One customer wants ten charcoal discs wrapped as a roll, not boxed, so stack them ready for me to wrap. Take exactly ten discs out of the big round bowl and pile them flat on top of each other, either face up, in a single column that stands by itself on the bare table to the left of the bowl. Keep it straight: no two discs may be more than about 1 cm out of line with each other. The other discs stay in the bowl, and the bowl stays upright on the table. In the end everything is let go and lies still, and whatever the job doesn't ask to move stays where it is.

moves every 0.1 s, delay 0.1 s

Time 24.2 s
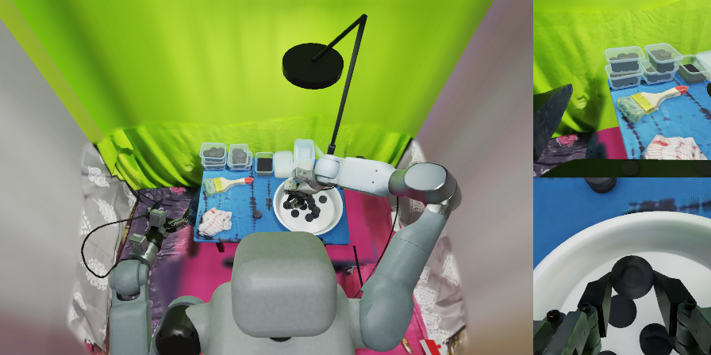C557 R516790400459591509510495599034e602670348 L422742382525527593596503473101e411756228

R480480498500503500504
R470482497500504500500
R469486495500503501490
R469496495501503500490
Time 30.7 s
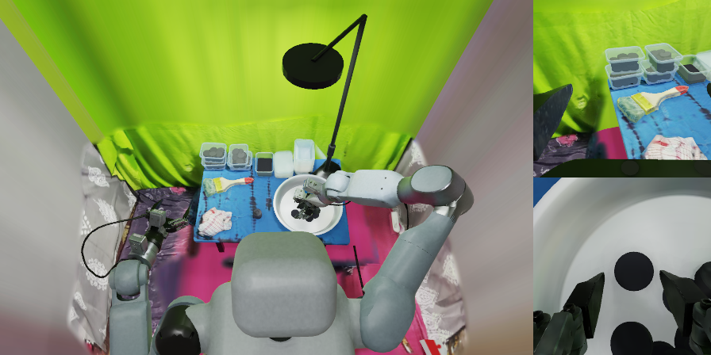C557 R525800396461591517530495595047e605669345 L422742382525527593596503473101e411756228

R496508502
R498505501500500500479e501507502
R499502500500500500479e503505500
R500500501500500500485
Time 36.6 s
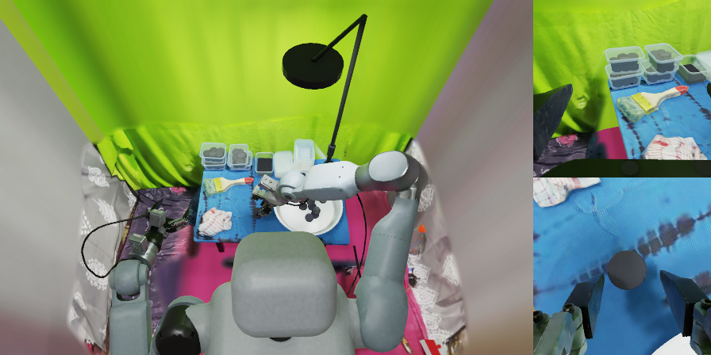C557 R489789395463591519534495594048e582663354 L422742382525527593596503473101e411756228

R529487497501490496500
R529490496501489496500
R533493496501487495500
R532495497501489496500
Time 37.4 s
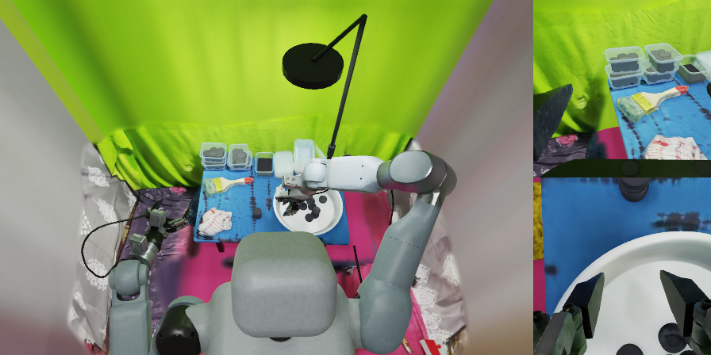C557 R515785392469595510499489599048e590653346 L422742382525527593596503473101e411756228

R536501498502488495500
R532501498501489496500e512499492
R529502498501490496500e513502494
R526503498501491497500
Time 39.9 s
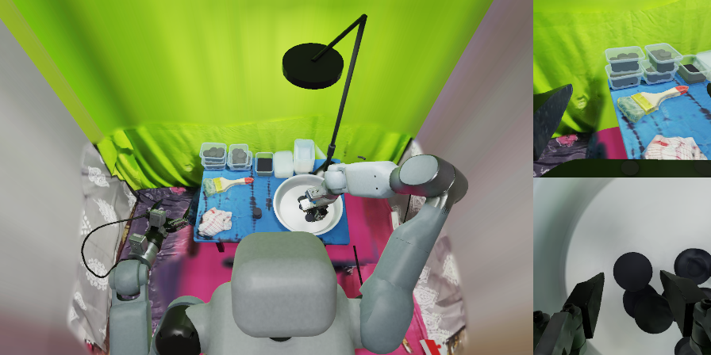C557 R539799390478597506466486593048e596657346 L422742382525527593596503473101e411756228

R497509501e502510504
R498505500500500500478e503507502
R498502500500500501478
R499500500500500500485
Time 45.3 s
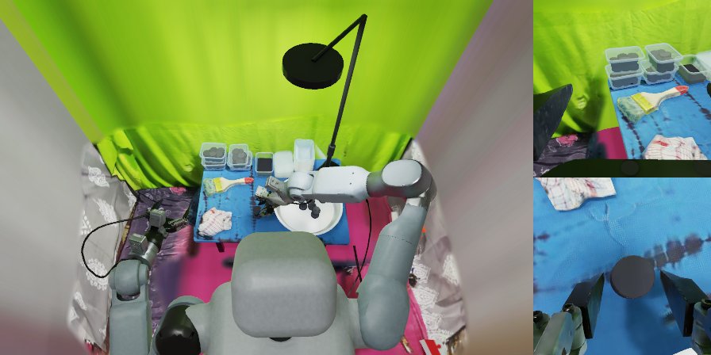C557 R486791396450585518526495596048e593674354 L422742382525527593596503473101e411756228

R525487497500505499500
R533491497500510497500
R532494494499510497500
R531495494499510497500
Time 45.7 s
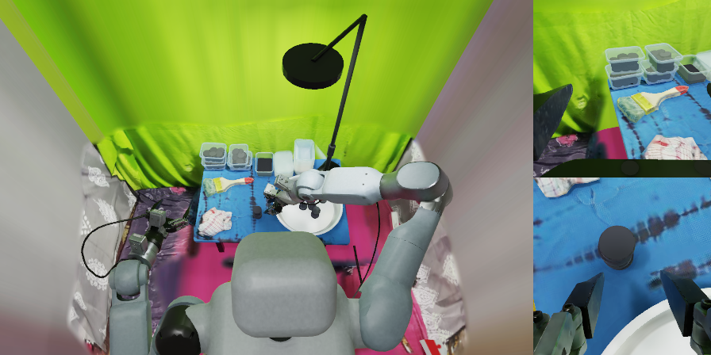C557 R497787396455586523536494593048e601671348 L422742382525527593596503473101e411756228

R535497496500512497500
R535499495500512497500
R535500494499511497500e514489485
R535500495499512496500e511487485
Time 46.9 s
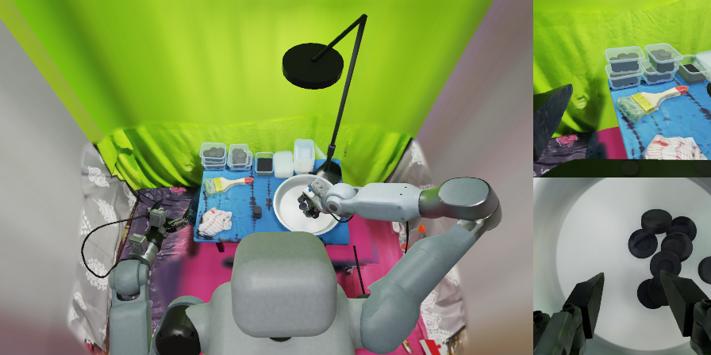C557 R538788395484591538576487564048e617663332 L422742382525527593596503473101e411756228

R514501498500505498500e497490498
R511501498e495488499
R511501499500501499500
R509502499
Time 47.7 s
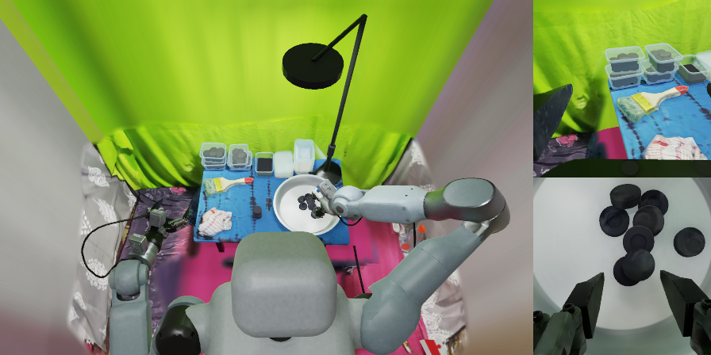C557 R546789395488591539580485559048e617660330 L422742382525527593596503473101e411756228

R505501500
hold
hold
hold
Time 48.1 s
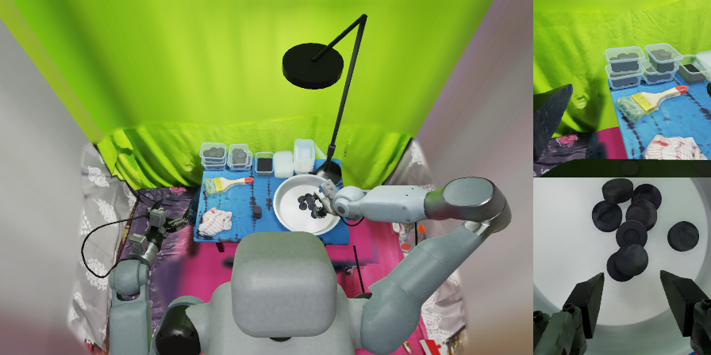C557 R547789395489591539580485558048e616660330 L422742382525527593596503473101e411756228

R499505503
R499510505500500501500
R498515506499500502500
R498517507499500502500
R498515506
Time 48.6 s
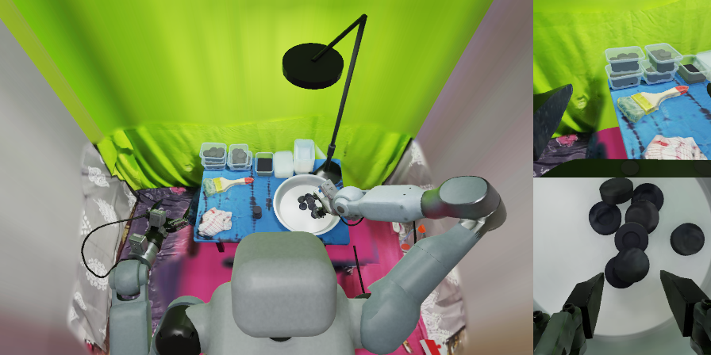C557 R547794398487591539580487558048e615662333 L422742382525527593596503473101e411756228

R498512504
R497510503
R497509503
R498505502500499500478
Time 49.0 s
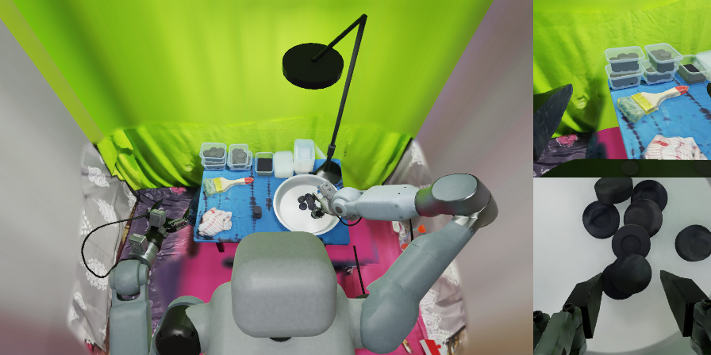C557 R546798399486591539580487558048e614664335 L422742382525527593596503473101e411756228

R499502501500499500478
R500500500500500500484
R500500500500500500493
R500500500500500500493
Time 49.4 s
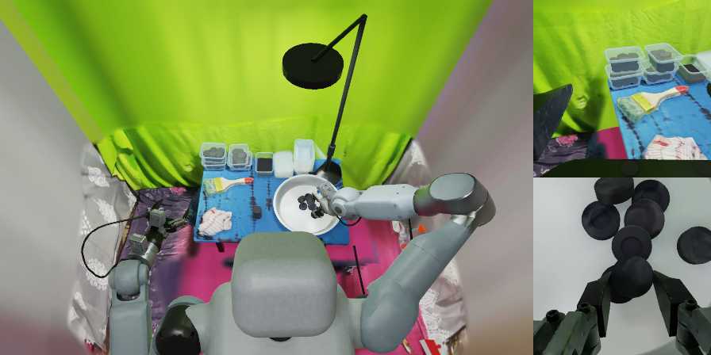C557 R546798399486591539580487559034e614664336 L422742382525527593596503473101e411756228

R499500499500500500493
R500496499
R500491500
R500483500
R499477500
R498475500
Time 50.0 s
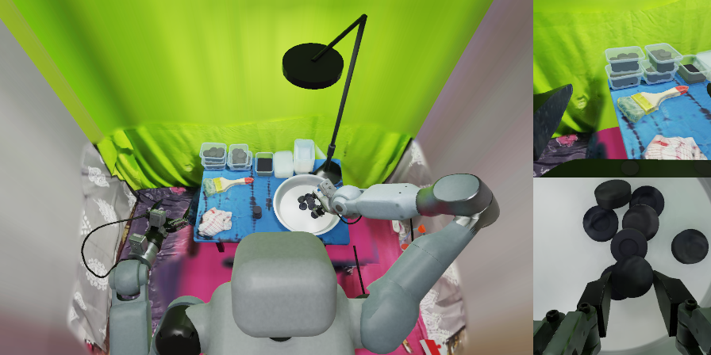C557 R546793399487591539580487559034e615662334 L422742382525527593596503473101e411756228

R498476500
R498486500
R499494500
hold
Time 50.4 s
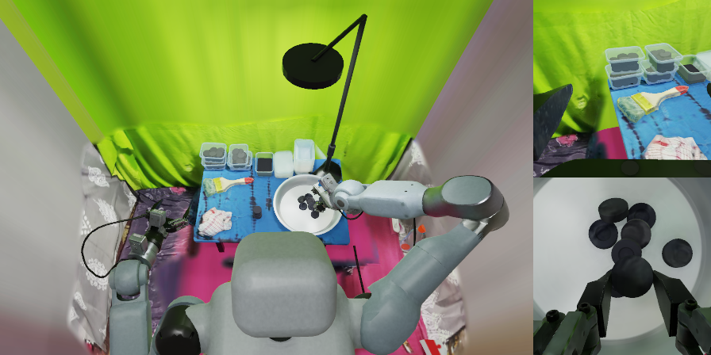C557 R546787400486591539580487559034e615659331 L422742382525527593596503473101e411756228

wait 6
R491499500
R482497500
R470495500499499500490
R464496500498499501490
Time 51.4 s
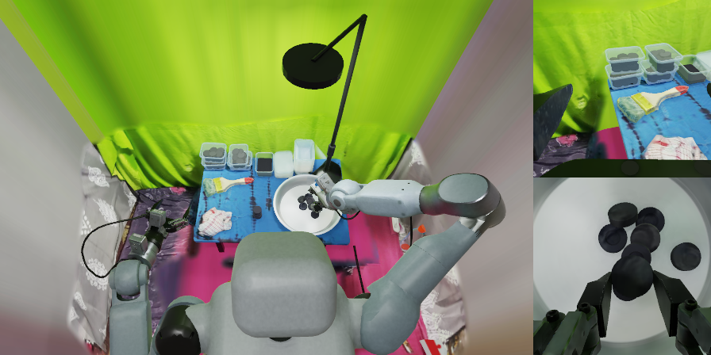C557 R540786399486592538580488558034e612658334 L422742382525527593596503473101e411756228

R467496501
R468497502498499500490
R465498501e471494520
R462497503499499500490e468495520
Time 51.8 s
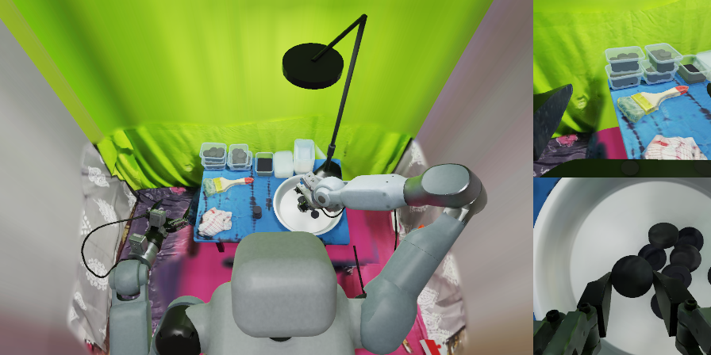C557 R526785398485593534580491559034e604657340 L422742382525527593596503473101e411756228

R478498502
R477498503499499500490
R471500502498500499490
R460499502498499500490
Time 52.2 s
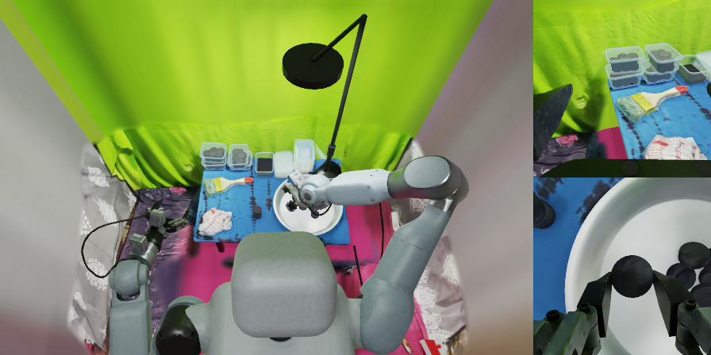C557 R515784398486594532580492560034e595656345 L422742382525527593596503473101e411756228

R476499502
R477499502
R471500501498500500490e474500512
R460500500
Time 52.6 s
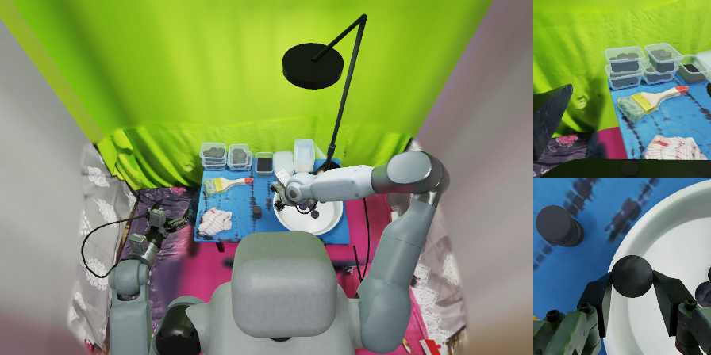C557 R504784397485595529579494561034e586656350 L422742382525527593596503473101e411756228

R477499504
R480501503500499500490
R479502502499500500490
R476502501
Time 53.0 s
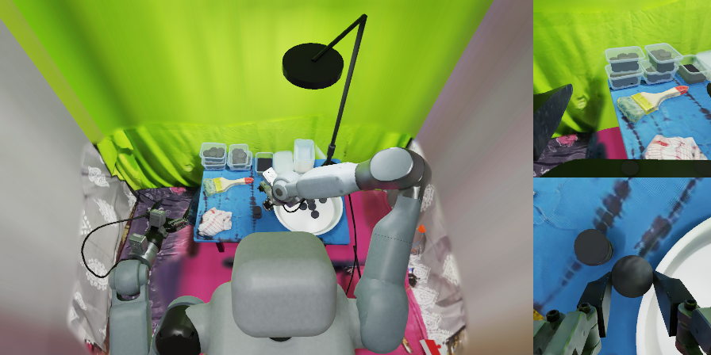C557 R494785397485595528579495561034e578657353 L422742382525527593596503473101e411756228

R482502502e494515508
R485502502499500500490e498516508
R487502500
R491502502
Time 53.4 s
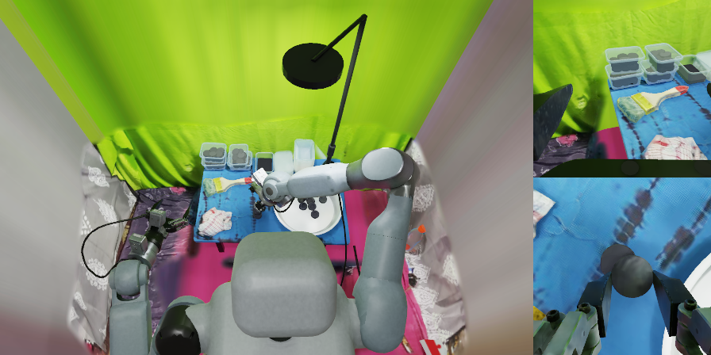C557 R488786397485595526579496562034e575661356 L422742382525527593596503473101e411756228

R494505501
R495506501e500512505
R495506501e501514505
R494506501
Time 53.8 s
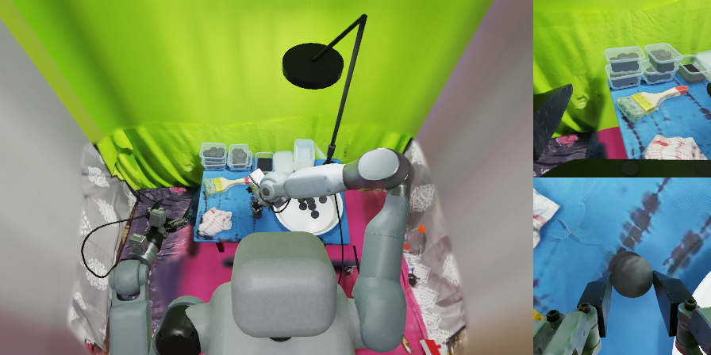C557 R486788397485595526579496562034e573663357 L422742382525527593596503473101e411756228

R496504501
R498502502501500500515
R499500502501500500515
R499500501501500499512
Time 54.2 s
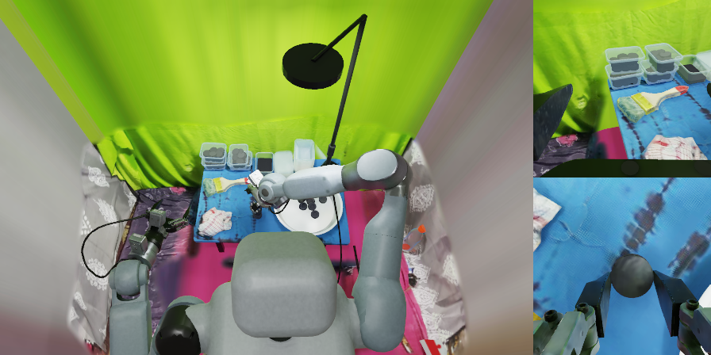C557 R485789397485595527579496561044e573665358 L422742382525527593596503473101e411756228

hold
Re502504501
Re503504501
hold
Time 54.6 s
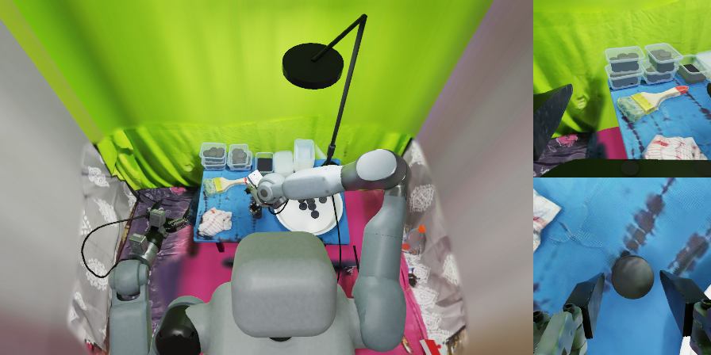C557 R485789397485595527579495561048e573666358 L422742382525527593596503473101e411756228

hold
hold
hold
hold
hold
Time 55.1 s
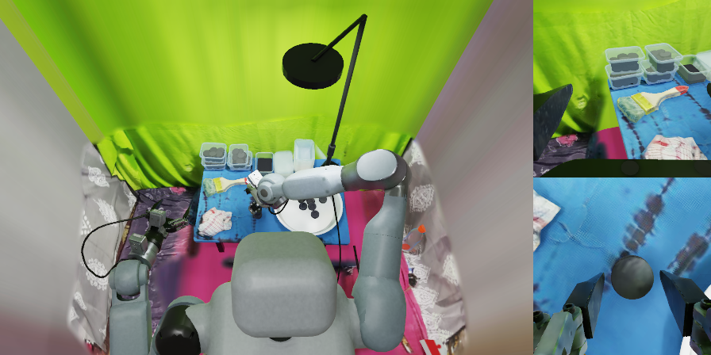C557 R485789397485595527579494561048e574666358 L422742382525527593596503473101e411756228

R504493498
R508486496
R520487495
R531492494
R533497494e530495488
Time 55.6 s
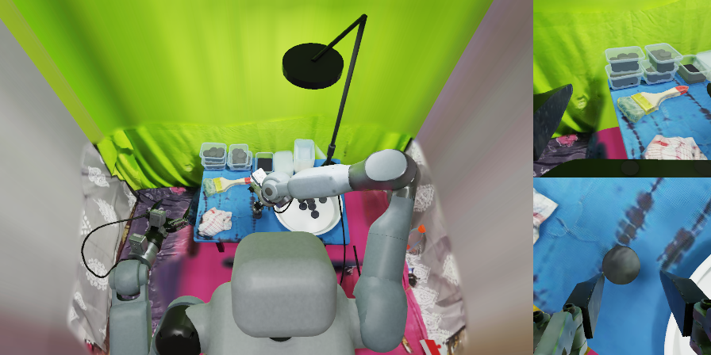C557 R493784396485595528579494561048e580663355 L422742382525527593596503473101e411756228

R533500494
R534502495
R538503495499501500500
R523502496e511489490
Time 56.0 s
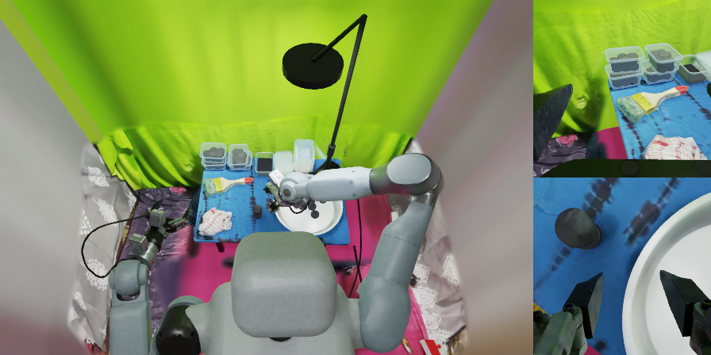C557 R506785395486595528579494561048e591662350 L422742382525527593596503473101e411756228

R522503496e509488490
R530503497
R540506497
R523504496
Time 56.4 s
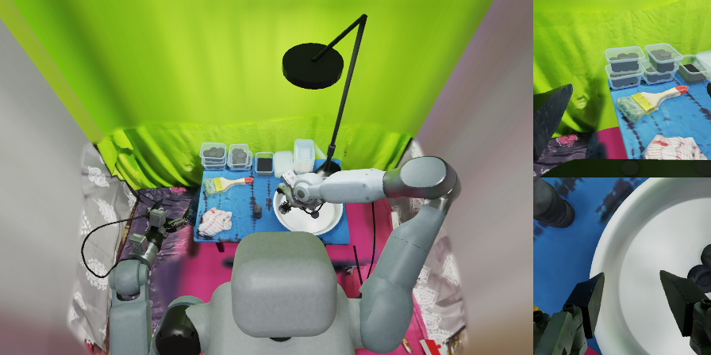C557 R518786395486595528579494561048e598659346 L422742382525527593596503473101e411756228

R522504496e508491490
R528504496499500501500e511490487
R540506497
R525505498
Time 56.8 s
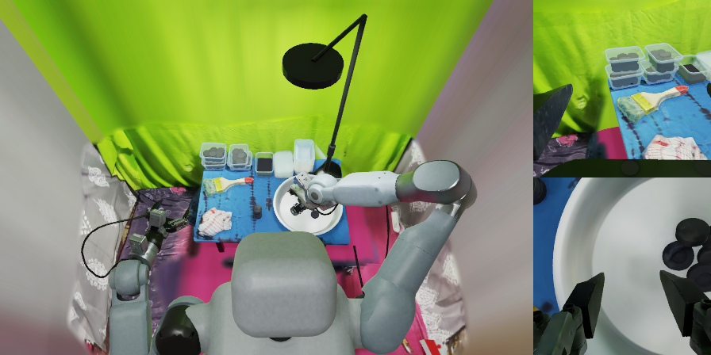C557 R529788395485595527579495561048e604658341 L422742382525527593596503473101e411756228

R521505497500501500500
R522504497e505492491
R526506497e503490491
R521504498
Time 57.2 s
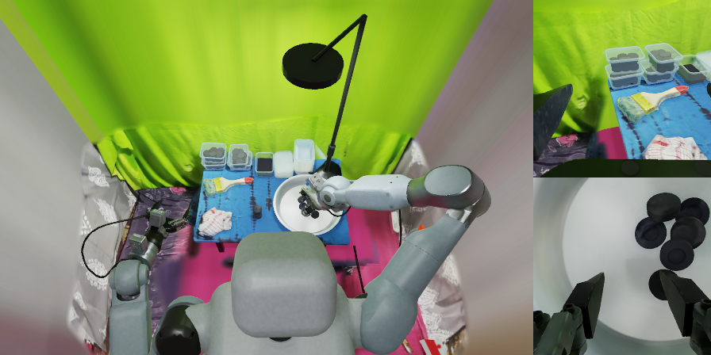C557 R537789394485595527579495560048e608657337 L422742382525527593596503473101e411756228

R517503499
R509501499
R507502499e495492500
R508502499e493490501
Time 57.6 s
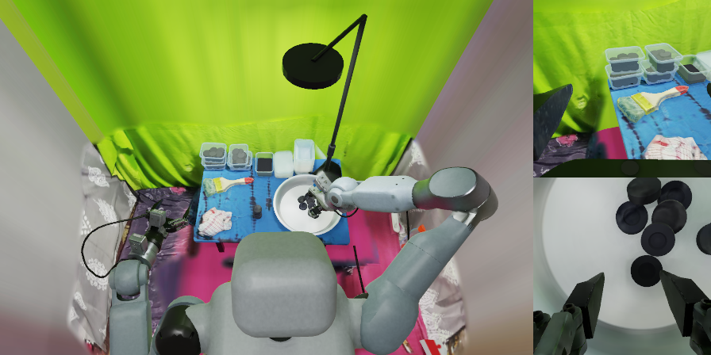C557 R542791394485595527580495560048e609656335 L422742382525527593596503473101e411756228

R510502499
R509502500
R507502501
R508502500e497495500
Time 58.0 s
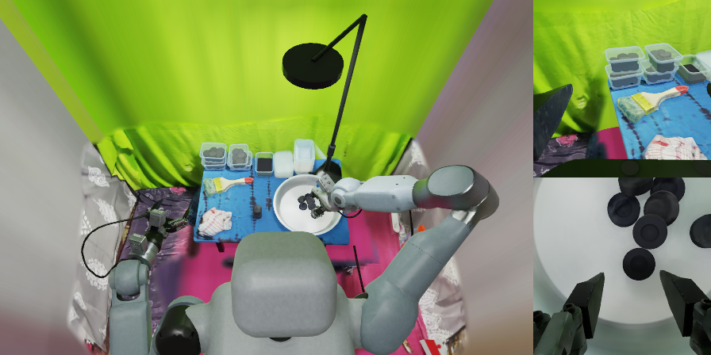C557 R545792394485595527580495560048e608654335 L422742382525527593596503473101e411756228

R506501500e494493500
R504500500
hold
hold
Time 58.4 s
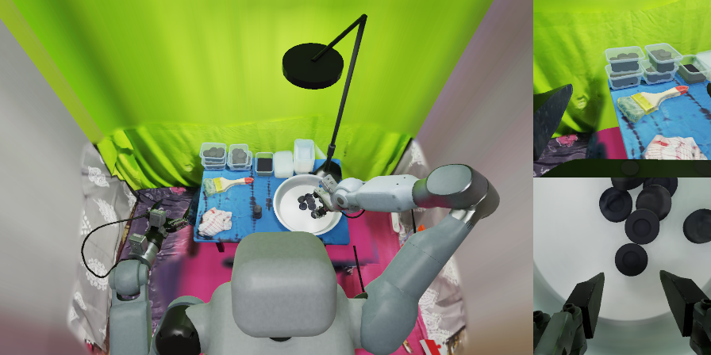C557 R547792394485595527580495560048e607653335 L422742382525527593596503473101e411756228

hold
R499506502
R498511503
R497517503499501500500
R496518504
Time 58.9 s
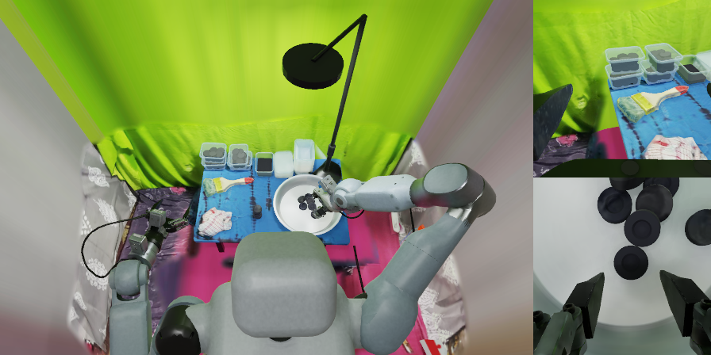C557 R546795395485595527580495560048e606654337 L422742382525527593596503473101e411756228

R497515504
R498512503
R498510503
R498509503
